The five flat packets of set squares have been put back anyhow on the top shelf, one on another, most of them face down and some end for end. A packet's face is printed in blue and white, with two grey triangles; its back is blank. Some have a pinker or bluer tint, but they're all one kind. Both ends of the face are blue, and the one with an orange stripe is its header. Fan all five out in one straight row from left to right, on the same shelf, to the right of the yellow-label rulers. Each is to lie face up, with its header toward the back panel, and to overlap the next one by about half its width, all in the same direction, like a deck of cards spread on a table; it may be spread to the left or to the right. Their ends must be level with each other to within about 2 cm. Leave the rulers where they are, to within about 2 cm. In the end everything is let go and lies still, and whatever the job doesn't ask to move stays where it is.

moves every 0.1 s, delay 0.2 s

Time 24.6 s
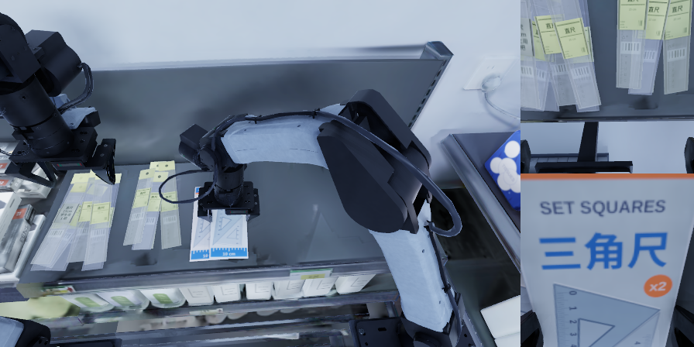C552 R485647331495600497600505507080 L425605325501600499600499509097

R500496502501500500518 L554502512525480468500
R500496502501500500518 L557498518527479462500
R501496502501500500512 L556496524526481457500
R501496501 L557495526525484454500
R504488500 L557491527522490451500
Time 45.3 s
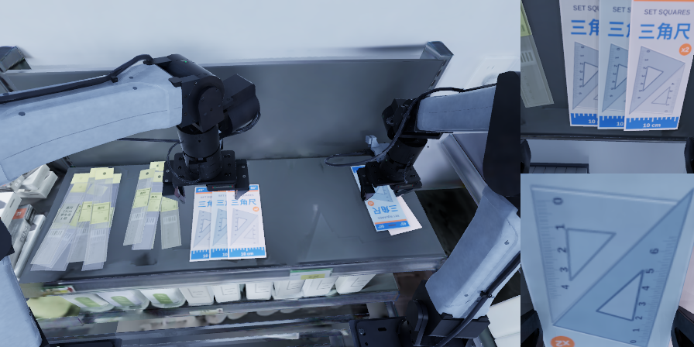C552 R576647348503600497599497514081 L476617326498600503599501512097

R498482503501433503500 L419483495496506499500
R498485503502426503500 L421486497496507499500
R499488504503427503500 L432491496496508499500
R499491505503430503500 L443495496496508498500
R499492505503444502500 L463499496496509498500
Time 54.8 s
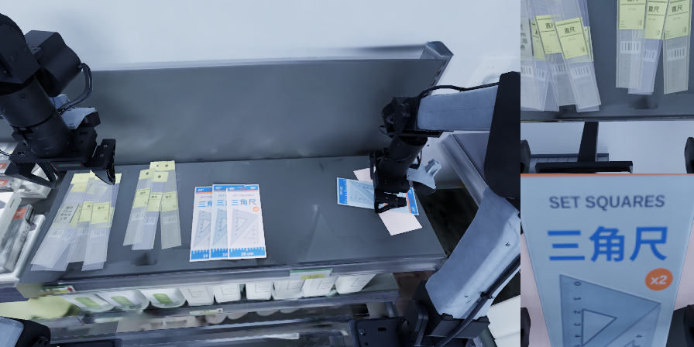C552 R574647350500600500485500401097 L425605324501600499600499509097

R500505499
R500505499
R500505499
R500505499
R500505499
R500505499
R500505499
R500505499
R500505499
R500505499500500500500
R500505499500500500478
R500506499500500500478
R500505497499500500487
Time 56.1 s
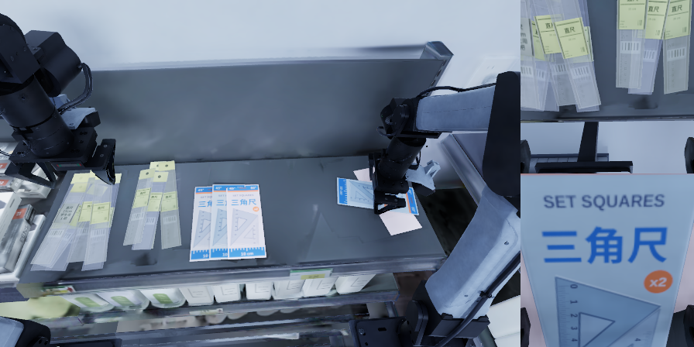C552 R574647350500600500485500401093 L425605324501600499600499509097

R500505497499500500495
R500505497499500500495
R500505497499500500495
R499496497499500500505
R499487497
R484471494499491501500
R470456491499481501500
R451451489502467501500
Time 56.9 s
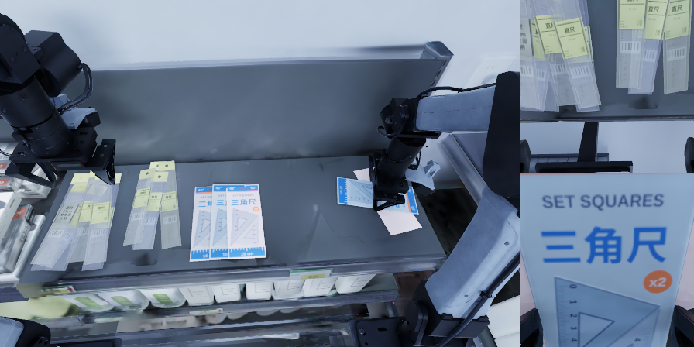C552 R573647349500600499486499401081 L425605324501600499600499509097

R440452489504457502500
R435462485504453503500
R434471484502451503500
R433477485502451504500
R431478487503451505500
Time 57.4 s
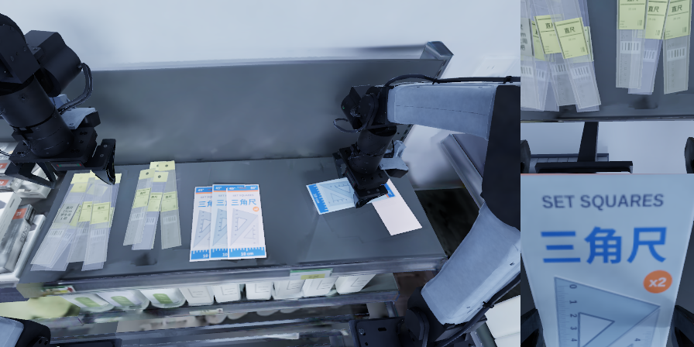C552 R552637344500600498532499405081 L425605324501600499600499509097

R430482488504450506500
R431487488503450505500
R434494488502448505500
R435497489502447505500
R445503492502448505500
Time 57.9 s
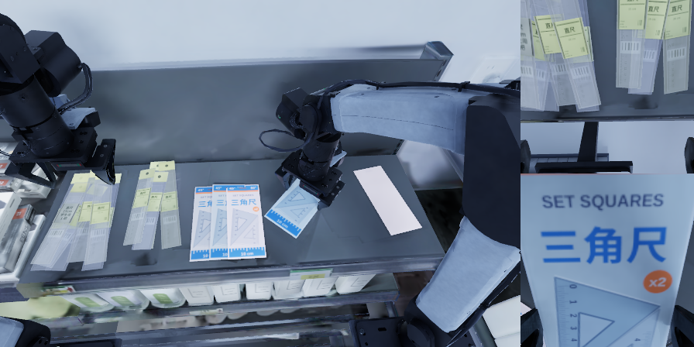C552 R524634337497600499583502445081 L425605324501600499600499509097

R452507495503449506500
R468510500503465506500
R479511504503479506500
R486508508503490506500
R491509507503494506500
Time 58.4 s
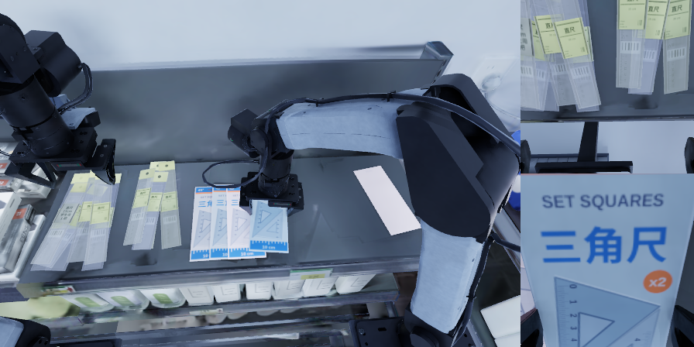C552 R507641331497600496600502499081 L425605324501600499600499509097

R493509504502496505500
R494507503501498504500
R493503504501499505500
R493501504501499505500
R494500503501499504500
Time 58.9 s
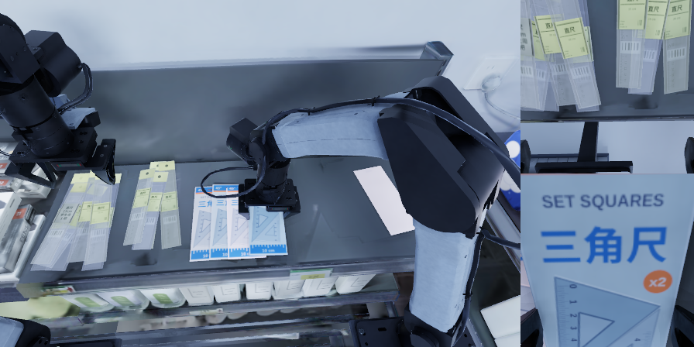C552 R506646332496600497600504505081 L425605324501600499600499509097

R494500503501499504500
R495499503501499504500
R495498502500499503500
R496498502500499503500
R496497502500499503500
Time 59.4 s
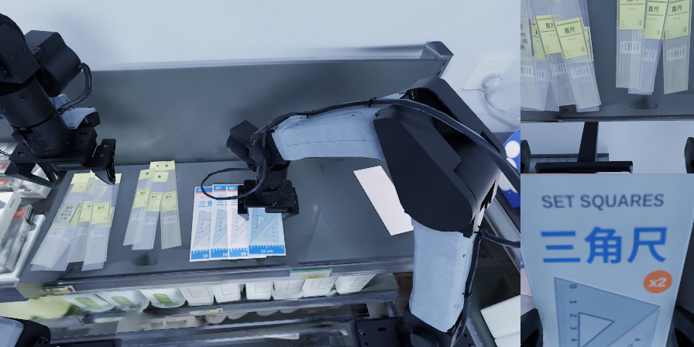C552 R505647332495600498600505505081 L425605324501600499600499509097

R496497502500499503500
R496497502
R496497502
R498498502
R499498501
R498498501
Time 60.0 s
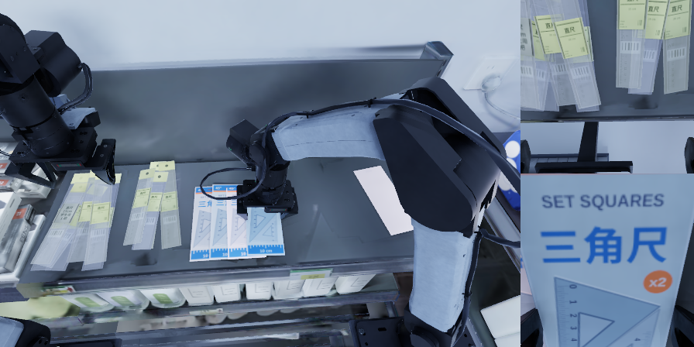C552 R504647332493600498600507506081 L425605324501600499600499509097

R498498501
R498498501
R498498501
R498498501
R498498501
R498498501
R498498501
R499498501
R499498501
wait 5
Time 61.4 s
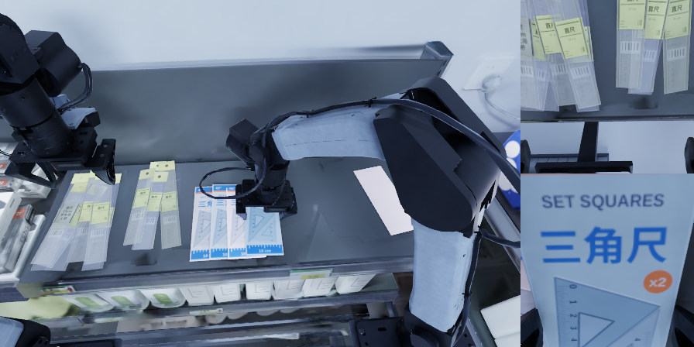C552 R504647332492600497599508506081 L425605324501600499600499509097

hold
R501499501501500499518 L508501502503498498500
R501499500501500500518 L516502504506496495500
R501499500500500500512 L531504508514489486500
L545506510520484478500
R505490501 L552505514524480469500
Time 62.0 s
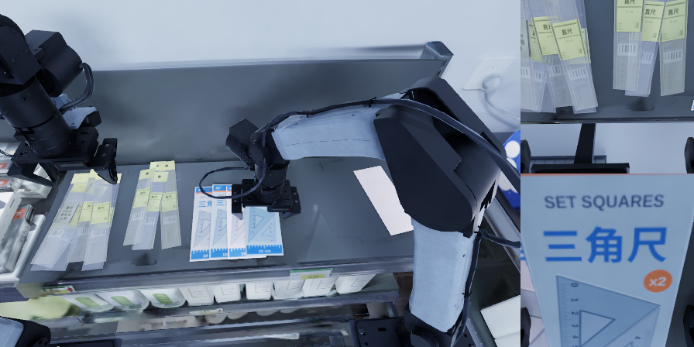C552 R504647332492600497599508506097 L427606325503600502599497511097

R508481501 L555502521526479463500
R530468507502499500500 L555499527525481458500
R550457512504497500500 L555496529524485455500
R572458516506496499500 L555492530522490453500
R586469513505493497500 L555488529521494452500
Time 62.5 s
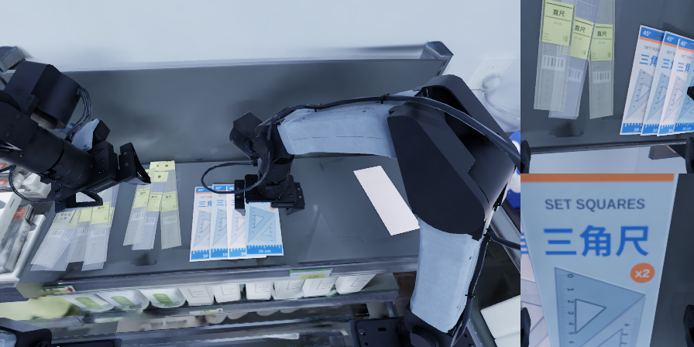C552 R507641334491600499599509507097 L443610325532590529588460526097

R592484509504491493500 L556484528519500451500
R591492509504489492500 L556479527518505451500
R589496510504488491500 L556475525517511452500
R587497512504487491500 L557473522516515454500
R585502512504486491500 L558472518515519457500
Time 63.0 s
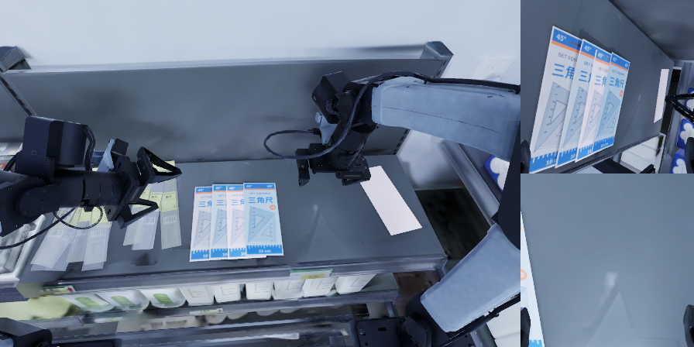C552 R540628345490599510599509508097 L460615331568558545552419525097

R583506512504485490500 L559470514515523458500
R570513510503486490500 L557470510515524464500
R557517510503486491500 L554472506514524468500
R535523507501489493500 L544469503515520475500
R519527503499491495500 L531464502516514481500
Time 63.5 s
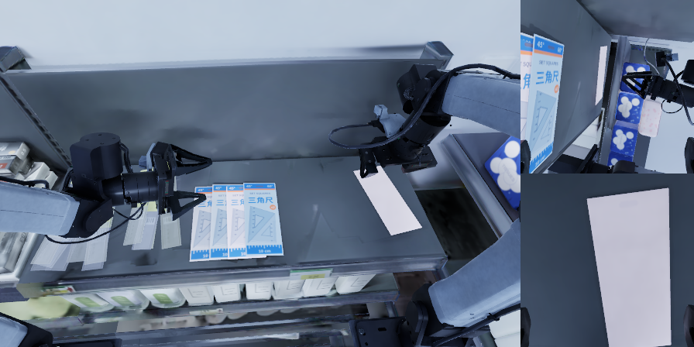C552 R574627351499599516599498516097 L478618338591523534518403518097

R507522500498494497500 L515464498515508487500
R504515500499496499500 L507474497511505491500
R502510500 L503486496507504495500
R501510498 L502492497505503496500
R501511496 L502494497504502497500
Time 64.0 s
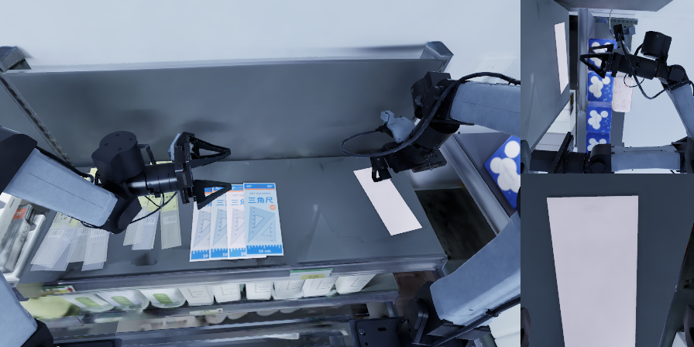C552 R580631354502598518597493524097 L488611339597504523502400507097

R501511496 L502495498504502498500
R501510496 L502495498504501498500
R501506498 L502496499504501499500
R501502499 L501498499
hold
